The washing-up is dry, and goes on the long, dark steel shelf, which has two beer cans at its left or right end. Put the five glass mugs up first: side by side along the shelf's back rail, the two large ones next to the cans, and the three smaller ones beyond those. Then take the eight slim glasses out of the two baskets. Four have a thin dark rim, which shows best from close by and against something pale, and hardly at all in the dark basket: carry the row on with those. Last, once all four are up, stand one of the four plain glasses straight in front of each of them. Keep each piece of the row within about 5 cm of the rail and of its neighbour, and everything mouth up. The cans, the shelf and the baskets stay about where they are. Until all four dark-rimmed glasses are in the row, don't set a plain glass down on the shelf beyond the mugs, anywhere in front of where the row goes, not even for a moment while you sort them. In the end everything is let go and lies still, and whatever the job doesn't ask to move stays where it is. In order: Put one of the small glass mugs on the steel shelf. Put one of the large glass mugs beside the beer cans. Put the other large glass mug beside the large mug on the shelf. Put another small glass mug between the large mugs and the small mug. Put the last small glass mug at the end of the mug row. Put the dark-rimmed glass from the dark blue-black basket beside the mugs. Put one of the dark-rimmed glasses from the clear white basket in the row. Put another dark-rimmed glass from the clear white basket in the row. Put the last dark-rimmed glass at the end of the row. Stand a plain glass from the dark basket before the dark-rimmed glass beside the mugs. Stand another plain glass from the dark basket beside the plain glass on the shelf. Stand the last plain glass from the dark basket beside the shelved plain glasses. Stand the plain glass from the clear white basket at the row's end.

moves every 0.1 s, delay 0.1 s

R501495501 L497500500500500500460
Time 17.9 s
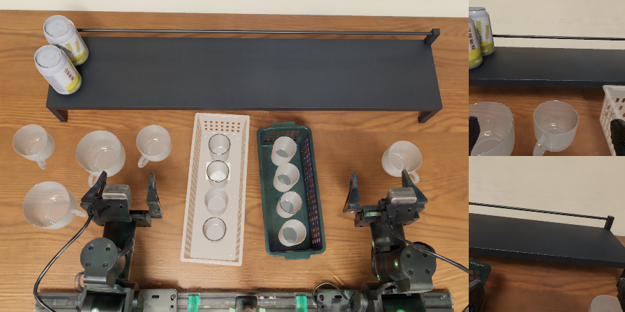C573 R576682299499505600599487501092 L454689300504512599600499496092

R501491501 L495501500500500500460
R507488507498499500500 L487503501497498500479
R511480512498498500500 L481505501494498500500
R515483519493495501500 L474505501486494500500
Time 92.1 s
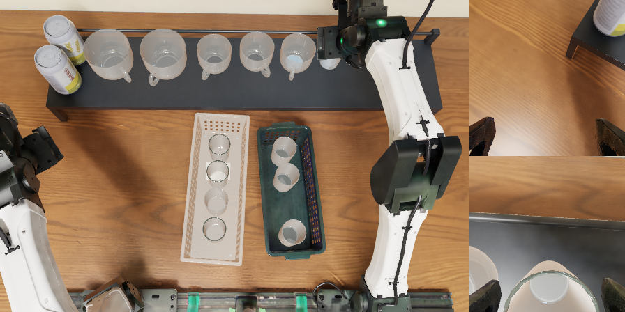C573 R565695379497587550600499507071 L407680311467577555586501551071

R501471493504500500500
R501458486504500500500
R502447480505500500500
R497444480507500501500
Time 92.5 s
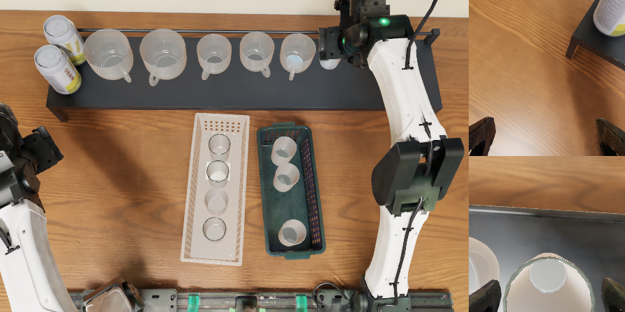C573 R566693377497588548600500507071 L407680311467577555586501551071

R492447479507500501500
R475466473504500501500
R461486468
R442508460499502501500
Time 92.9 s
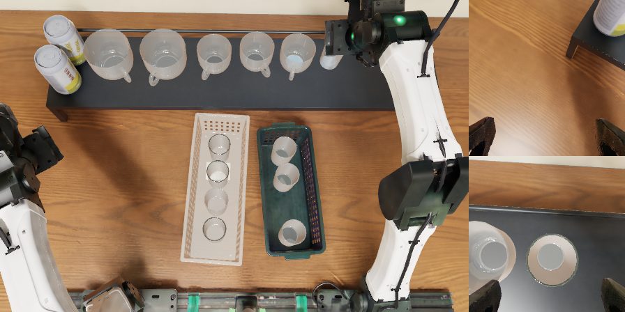C573 R563680371496585553600500508071 L407680311467577555586501551071

R435521457497504500500
R438526453496507500500
R443525452498509500500
R449521448499511499500
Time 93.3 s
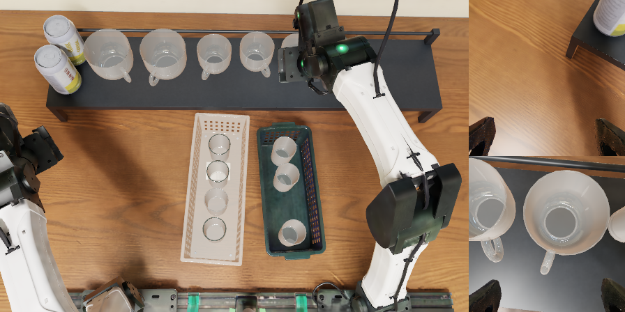C573 R539688359494587549599501511071 L407680311467577555586501551071

R452517445500511499500
R455512443502512500500
R457509442503512500500
R461507440503512500500
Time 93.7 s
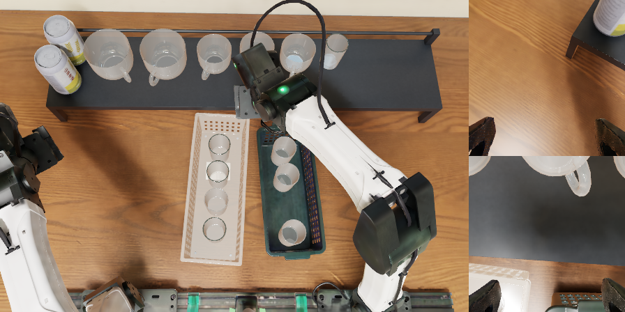C573 R519696342497589546600499507071 L407680311467577555586501551071

R463506439504512501500
R469508437503512501500
R473509436503511500500
R484510443503510500500
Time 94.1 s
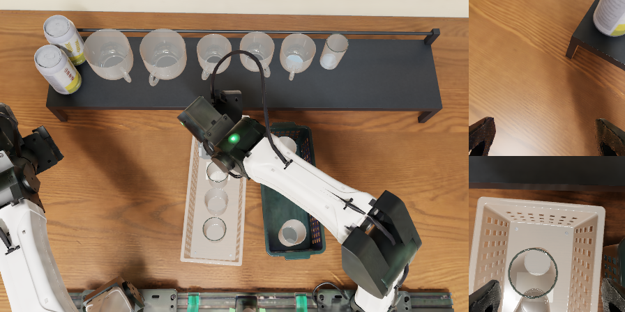C573 R503700324499589546600499504071 L407680311467577555586501551071

R492512451504509500500
R506511467503509500500
R512507480504507500500
R513500491504506501500
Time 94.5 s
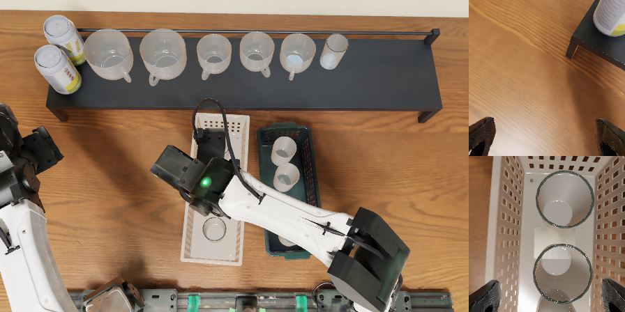C573 R496706307503589546600498499071 L407680311467577555586501551071

R510495495505504501500
R508494496504502501500
R508494496504502500500
R508495496503501500500
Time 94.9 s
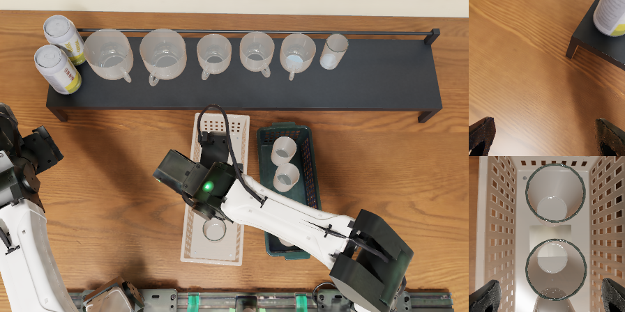C573 R497707306503589546600499496071 L407680311467577555586501551071

R507495496503501499500
R505495497503501500500
R503497498
R503500499
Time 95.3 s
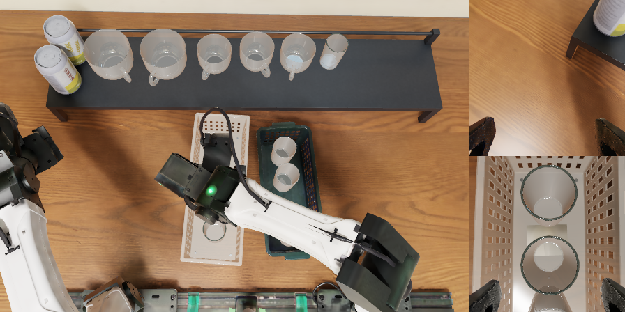C573 R498705305503587548600499495071 L407680311467577555586501551071

hold
hold
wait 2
R499507501
R499514502499500499500
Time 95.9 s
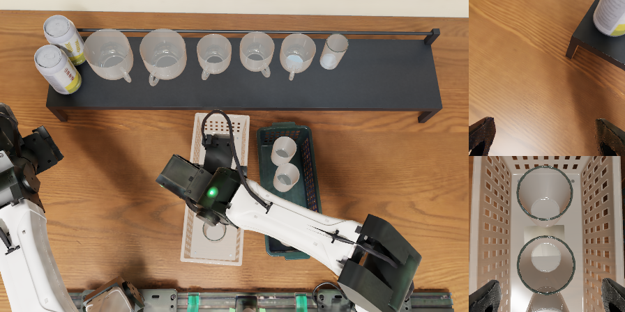C573 R498706305504587549600499494071 L407680311467577555586501551071

R502526505498501497500
R504537508497501495500
R506542509496501494500
R509542508496501493500
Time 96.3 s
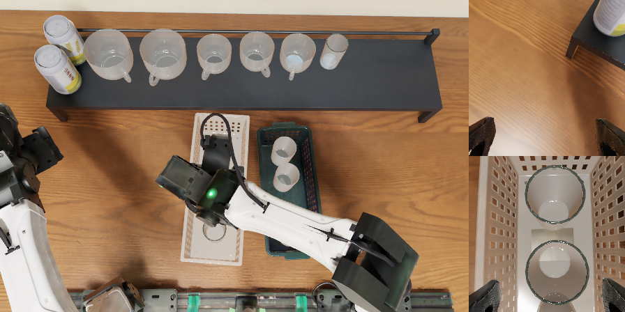C573 R497709306502586551600502494071 L407680311467577555586501551070

R509534508496500494500
R507529507497499495500
R507527505497499495487
R507527504496499495487
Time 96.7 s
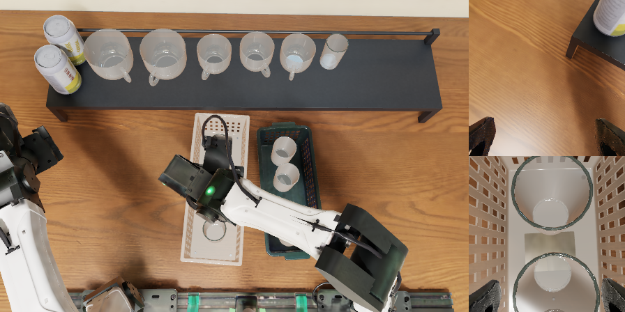C573 R497716308503586550600501493068 L407680311467577555586501551070

R507523503496499495473
R506519502496499495478
R503511500498498497487
R499503499499498499487
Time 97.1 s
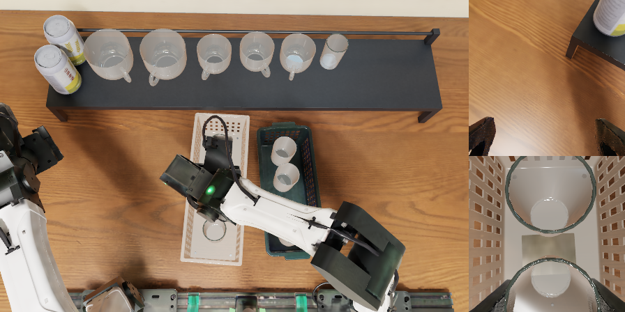C573 R498717309503586550600500493051 L407680311467577555586501551070

R497500501498498499487
R496496504
R494483506
R491470508
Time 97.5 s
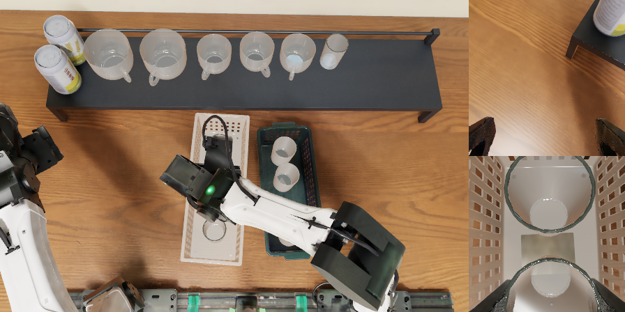C573 R498717309505587549600499493051 L407680311467577555586501551070

R488449510
R490434509501498502490
R493428510502498503490
R495424512503498505490
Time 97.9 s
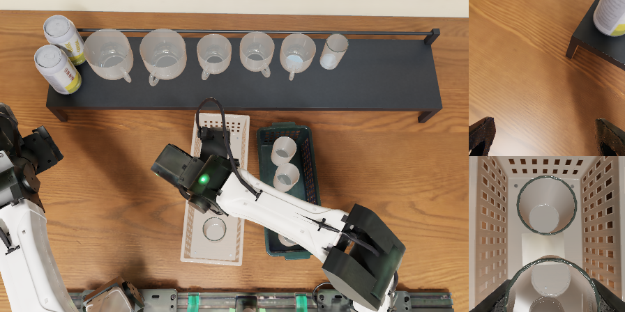C573 R498704309508588547600494494051 L407680311467577555586501551070

R506439518503497506490
R517454524503497505490
R536473533501497502490
R547484539500496501490
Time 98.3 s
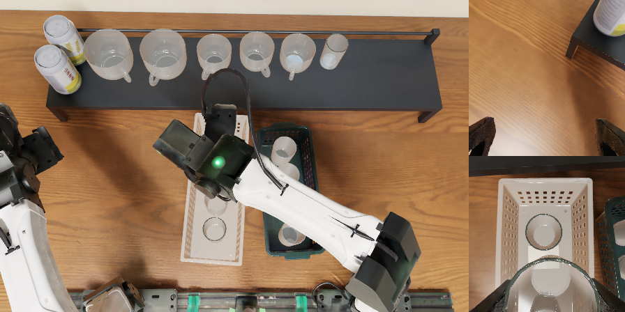C573 R501688314504587549600498494051 L407680311467577555586501551070

R557492542500494500490
R562498542499492498490
R562500541498490497490
R560500541498489498490
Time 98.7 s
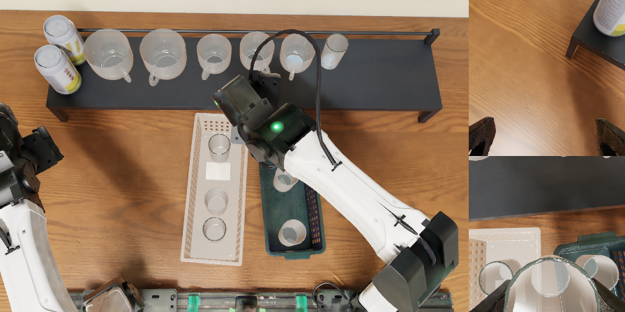C573 R521685329504586551600500492051 L407680311467577555586501551070

R559499541498488499490
R558499540498488499490
R556498541499487500490
R554498544499487500490
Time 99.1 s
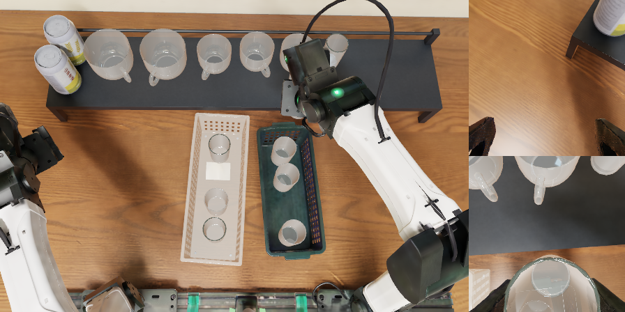C573 R545685342504587549600499495051 L407680311467577555586501551070

R552498549500487501490
R552499552500488501490
R552501550500488501490
R551501549500489501490
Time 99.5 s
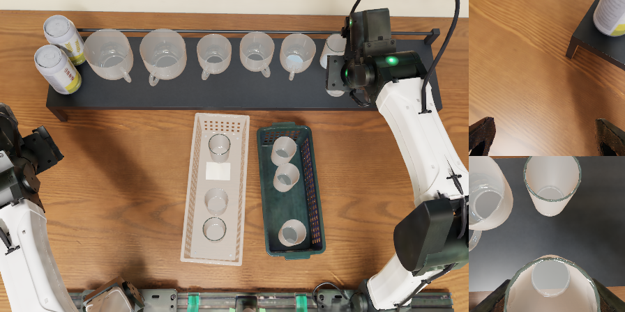C573 R567684356503587549600498498051 L407680311467577555586501551070

R540505543500490502490
R530509540500491502490
R514512529500492502490
R505512522500493502490
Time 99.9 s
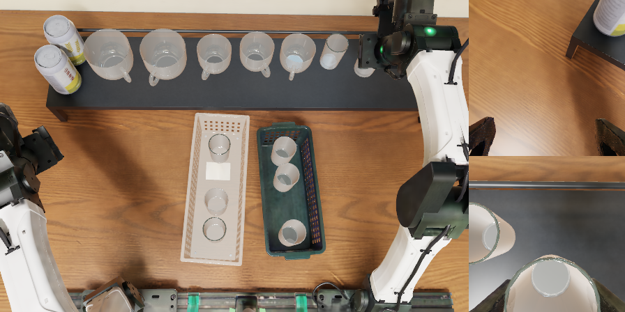C573 R582686368502587549600497502051 L407680311467577555586501551070

R500508514501494503490
R499503511501495503490
R500501509501496503490
R501501509501497503490
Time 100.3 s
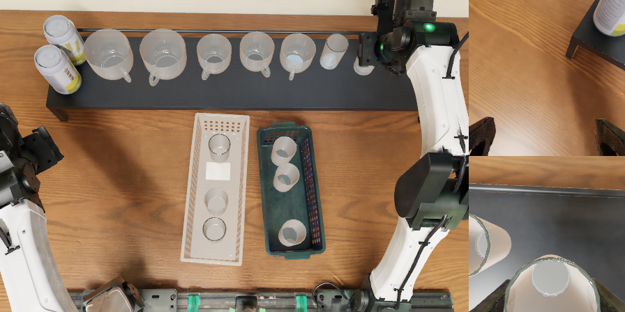C573 R583688370500588548600497505051 L407680311467577555586501551070

R501502509501497502490
R501502509501498502490
R501503506
R500501503
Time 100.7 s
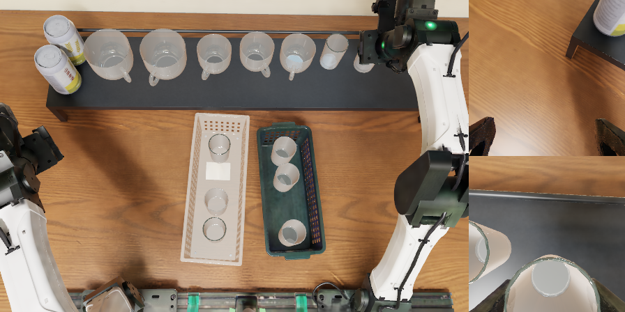C573 R583689372498587549600498506051 L407680311467577555586501551070

R499500502
R500499502
R500499501
hold
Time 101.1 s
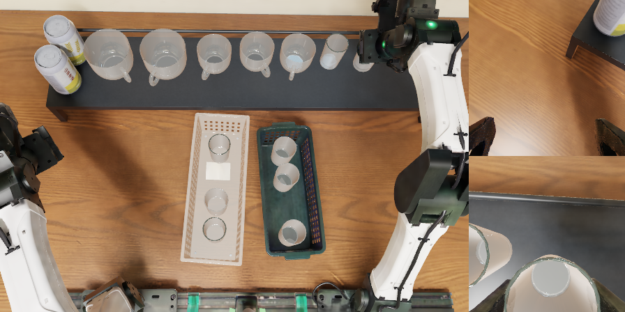C573 R583689373497587549600499507051 L407680311467577555586501551070

hold
R501504503
R501508506
R502515510
R502519513
R502517512
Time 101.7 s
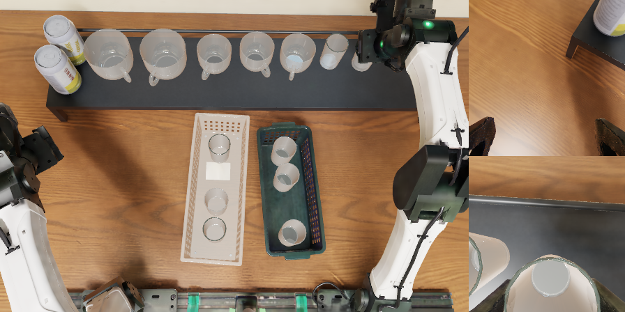C573 R583692375497587549600500507051 L407680311467577555586501551070

R502514510
R502508509
R501511507
R501509504499500500519
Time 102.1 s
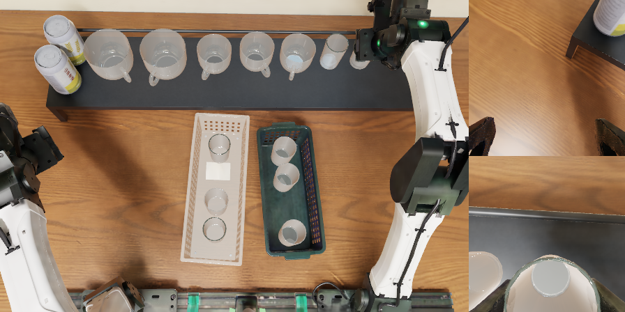C573 R584695378497587550600499507051 L407680311467577555586501551070

R501507501498500500519
R501493499501500500513
R501478498504500500500
R500475494503500500500
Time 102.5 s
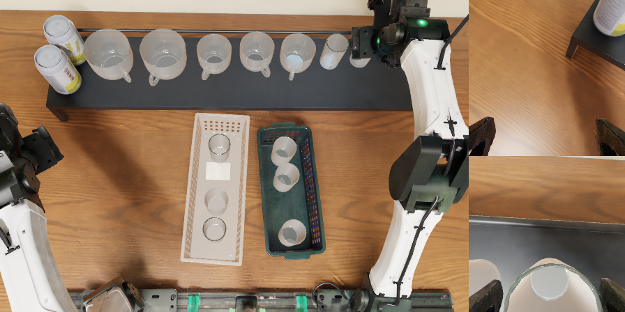C573 R584695380497586551600499507068 L407680311467577555586501551070

R500471491503500500500
R501460484503500499500
R501448478503500499500
R500443478505500499500
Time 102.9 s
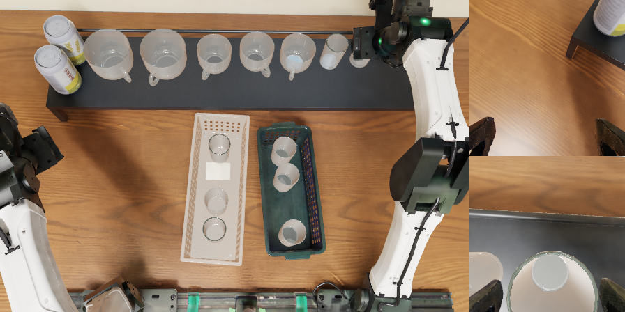C573 R584693377497587549600500507068 L407680311467577555586501551070

R498445480506500499500
R485462477505500500500
R472478474503500500500
R454498466500502501500
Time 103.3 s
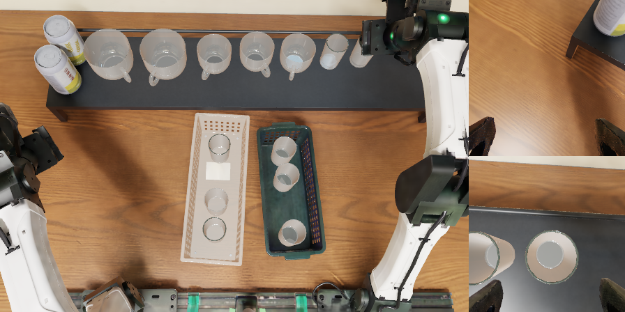C573 R583680373497585553600499508068 L407680311467577555586501551070

R437513461498503501500
R431522456497505501500
R433523455497507500500
R438521455498510500500
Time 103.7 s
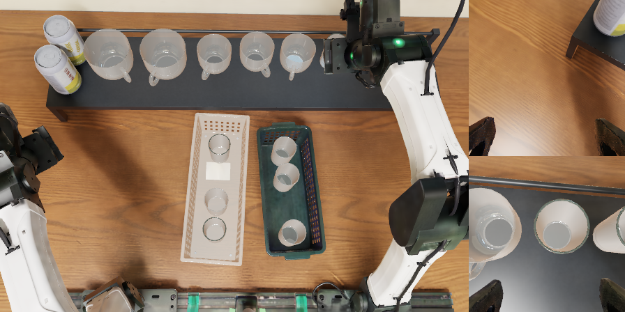C573 R561684363494585553599501511068 L407680311467577555586501551070

R440519456499511499500
R441515455500511499500
R442512456502512499500
R444509457503512500500
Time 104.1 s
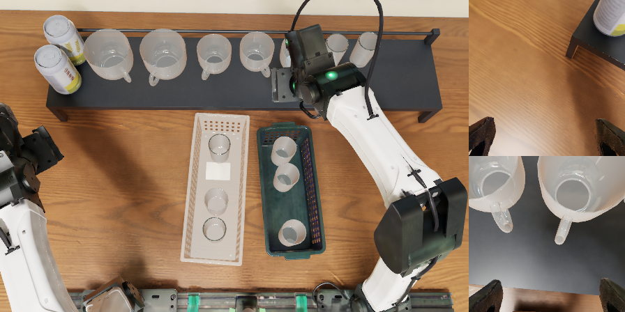C573 R536692351495586551600500509068 L407680311467577555586501551070

R445507458504513500500
R446507459505513500500
R446511460504513499500
R452518461503512498500
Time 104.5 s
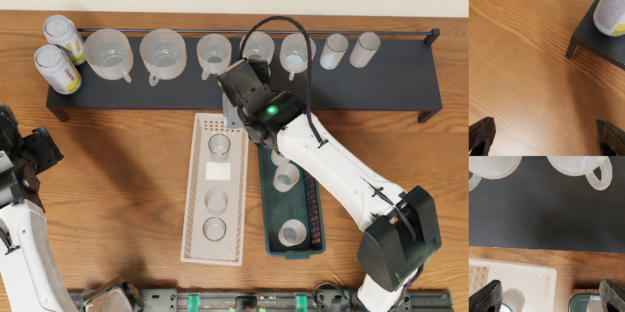C573 R514693340496584554600502506068 L407680311467577555586501551070

R457522463502512498500
R477524467503511498500
R492524471504509499500
R507522479503508498500
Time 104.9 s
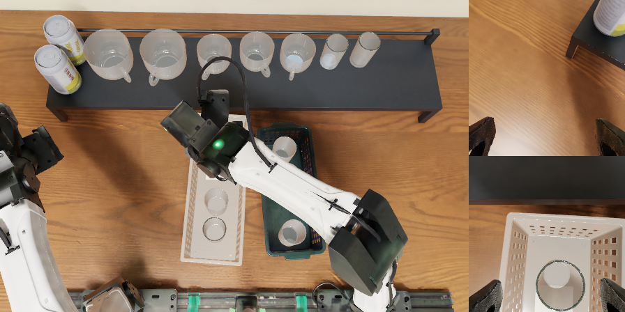C573 R495700326498584555600502501068 L407680311467577555586501551070

R517522481501506496500
R515510488502505497500
R512502491503504498500
R509496493503503499500
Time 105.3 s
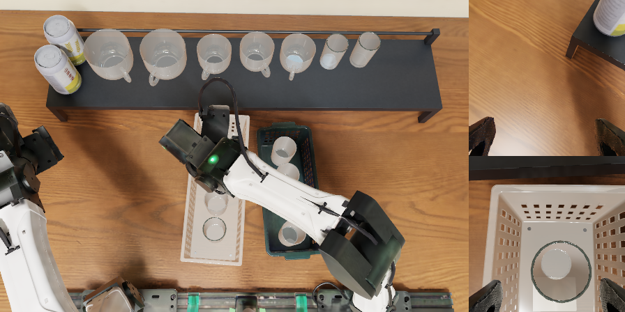C573 R497706322502584554600500497068 L407680311467577555586501551070

R508496493503502498500
R508496493503502498500
R508496493503502498500
R507495495502501499500
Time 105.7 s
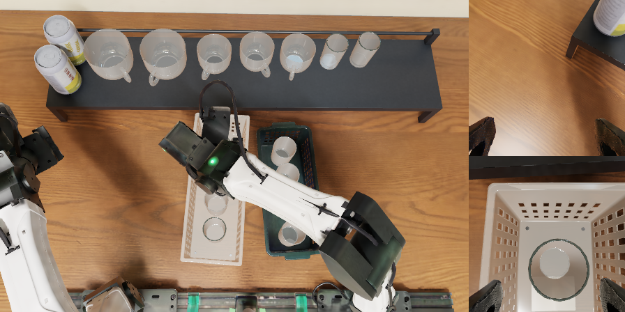C573 R497707321503584555600499496068 L407680311467577555586501551070

R505495498
R503497500
hold
R501502500
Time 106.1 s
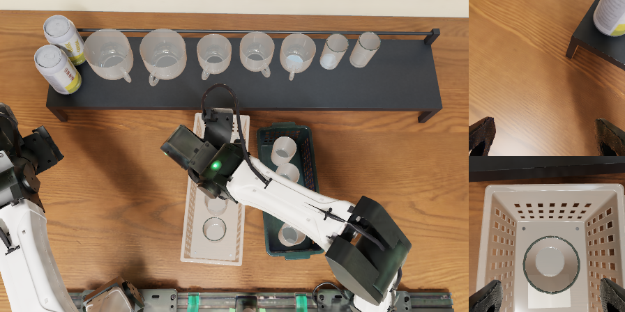C573 R498705320504582557600499495068 L407680311467577555586501551070

R501502499
hold
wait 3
R500505502
R500510504
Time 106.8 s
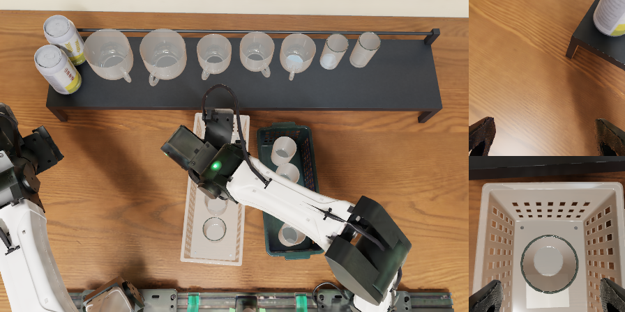C573 R499705320504583556600499495068 L407680311467577555586501551070

R500514506
R501517506
R501516504
R503515503498500497500
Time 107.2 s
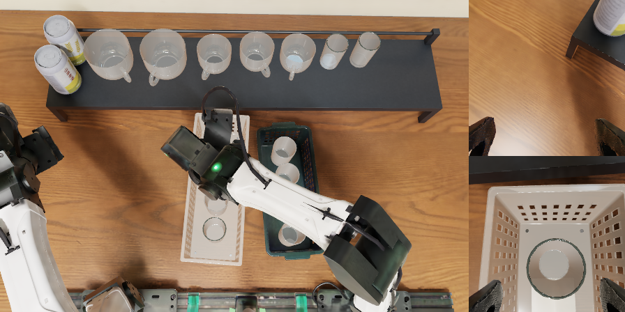C573 R497706321502581558600502495068 L407680311467577555586501551070

R503514502498500497500
R503514503498500497500
R503514503498500497500
R503514503498500497500
R503513502498500497500
R502510501
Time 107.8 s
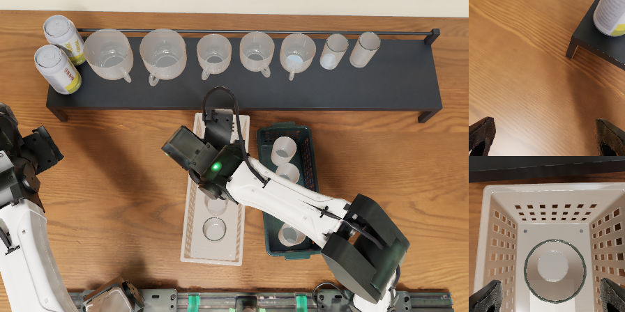C573 R498707322502582558600501494068 L407680311467577555586501551070

R501510502
R500512503
R501517504
R502521504498499498500
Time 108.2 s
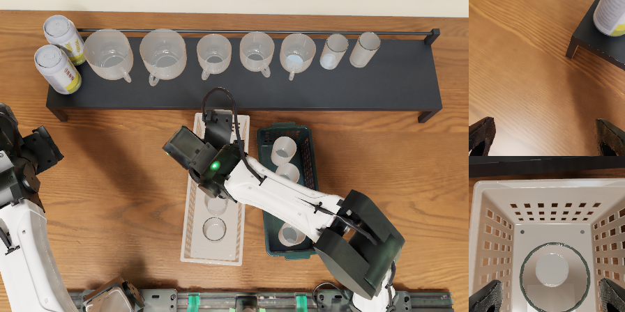C573 R498711323503582557600500494068 L407680311467577555586501551070

R502519504
R501516503
R500512502499499500490
R499511502499500500490
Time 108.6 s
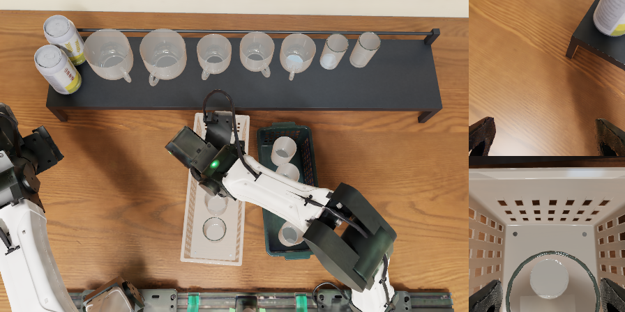C573 R499717325505582557600498495066 L407680311467577555586501551070

R500508500499500500473
R499505500499500500478
R499499500500500501488
R499497500500500501487
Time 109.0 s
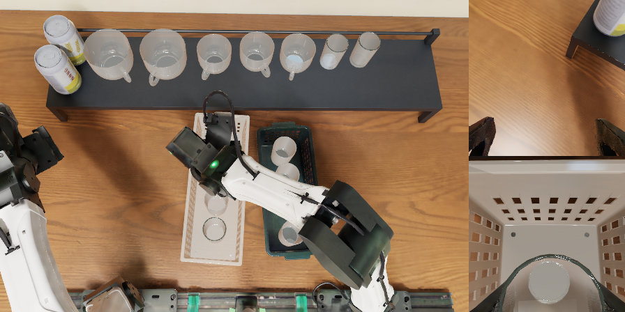C573 R499719325505582557600498495050 L407680311467577555586501551070

R496493502500500501487
R494488505
R492474507
R490459509
R488435510503500504490
R488418510504499506490
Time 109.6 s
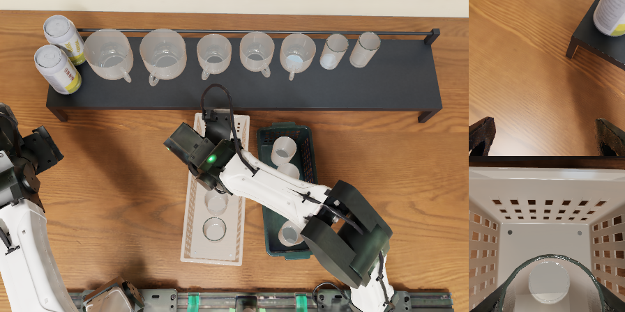C573 R499715325508584553600493495050 L407680311467577555586501551070

R493413511505499507490
R498411512506499508490
R514425516507499508490
R526439520507498509490
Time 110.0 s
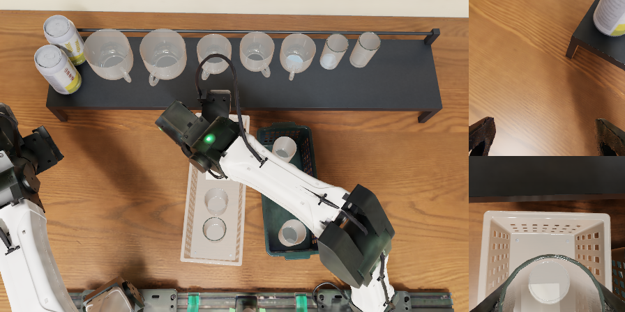C573 R500698327509585552600492496050 L407680311467577555586501551070

R545456525505497507490
R559470527504496504490
R569481527502494502490
R570485527502493501490
